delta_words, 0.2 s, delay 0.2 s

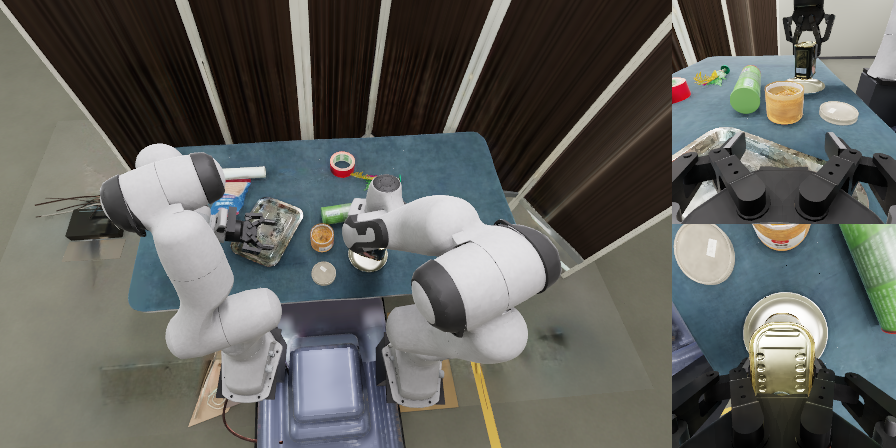R 147 1050 509, 1 100 -3, 34 2 94, 51. L -192 1085 551, 95 31 5, 5 0 -100, 85. Camera 1161, 2 88 48, 100 -2 0

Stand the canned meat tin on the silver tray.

R left 35 up 70 away 9 tipaway 1 tipleft 1 close 40 L left 59 up 34 near 7 tipaway 0 open 1
